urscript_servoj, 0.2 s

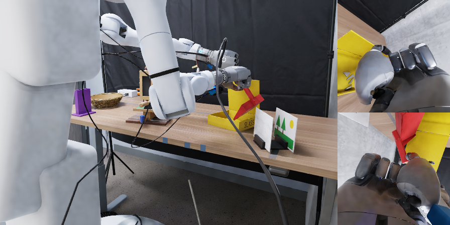R joints -68 -23 -19 -117 -74 -60 -5, 549 -359 193, 70 -26 -67, -31 73 -61, 17, tips -44 -153 233, -41 -177 233, -20 -146 137, 1 -147 132, 19 -153 122. L joints -11 -6 81 -44 119 -4 29, 654 -313 239, 86 -38 -34, -34 -92 18, 19, tips -32 156 230, -33 187 233, -8 146 136, 12 148 131, 31 154 121. Camera -554 -615 336, 85 48 -23, 50 -87 1
servoj([-1.1888, -0.3936, -0.3376, -2.0505, -1.2882, -1.0452, -0.0959]) # right
rq_move(209) # right
set_thumb([-0.044, -0.153, 0.233]) # right
set_index([-0.041, -0.177, 0.233]) # right
set_middle([-0.020, -0.146, 0.137]) # right
set_ring([0.001, -0.147, 0.132]) # right
set_little([0.019, -0.153, 0.122]) # right
servoj([-0.1914, -0.1115, 1.4208, -0.7699, 2.0759, -0.0692, 0.4994]) # left
rq_move(204) # left
set_thumb([-0.032, 0.156, 0.230]) # left
set_index([-0.033, 0.187, 0.233]) # left
set_middle([-0.008, 0.146, 0.136]) # left
set_ring([0.012, 0.148, 0.131]) # left
set_little([0.031, 0.154, 0.121]) # left

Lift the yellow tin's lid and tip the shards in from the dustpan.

servoj([-1.2438, -0.3842, -0.2024, -2.1389, -1.1236, -0.9814, -0.0955]) # right
rq_move(255) # right
set_thumb([-0.044, -0.152, 0.233]) # right
set_index([-0.041, -0.176, 0.233]) # right
rq_move(255) # left
set_thumb([-0.033, 0.155, 0.230]) # left
set_index([-0.033, 0.186, 0.233]) # left
